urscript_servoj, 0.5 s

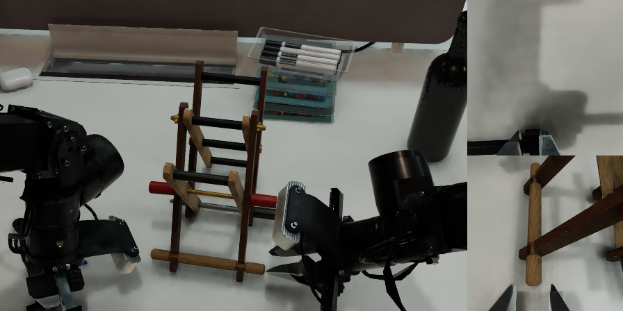R joints 13 114 67 -11 -48 -63, 388 -72 46, 14 81 -57, 99 -8 12, 25. L joints -21 118 83 -64 -10 38, 333 210 14, -11 20 -97, -85 -52 -1, 13. Camera -28 -56 625, 72 7 -69, 10 -100 0
servoj([0.2195, 1.9954, 1.1612, -0.1994, -0.8460, -1.0974]) # right
rq_move(182) # right
servoj([-0.3705, 2.0645, 1.4543, -1.1102, -0.1695, 0.6550]) # left
rq_move(217) # left

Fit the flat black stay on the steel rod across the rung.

rq_move(181) # right
servoj([-0.3753, 2.0264, 1.5120, -1.2085, -0.1767, 0.6522]) # left
rq_move(255) # left
